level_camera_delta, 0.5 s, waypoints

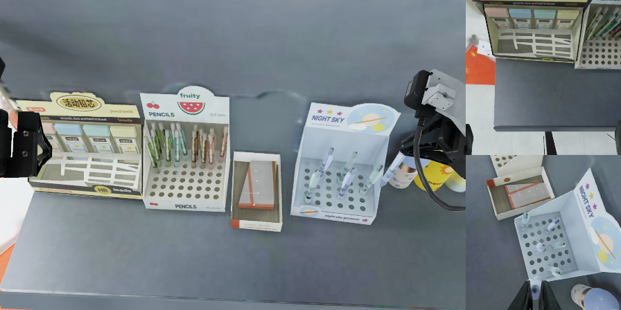R 245 449 317, -54 78 32, 39 -11 92, 9. L -272 382 265, 1 87 49, 100 -1 -1, 98. Camera 706, 0 83 56, 100 0 0

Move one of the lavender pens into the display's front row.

R499557502508453493491 L500500500
